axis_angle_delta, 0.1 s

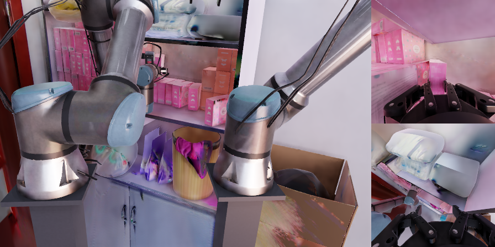R 377 -163 450, 52 1 -85, -2 -100 -3, 88. L 758 -10 171, 98 -18 -6, -18 -98 1, 36. Camera -564 -3 373, 93 -12 -35, -11 -99 5

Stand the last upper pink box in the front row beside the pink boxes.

left position: -0.1 0.1 0.1; rotation: 0.43 -0.90 0.01 0.2; gripper: 0.0
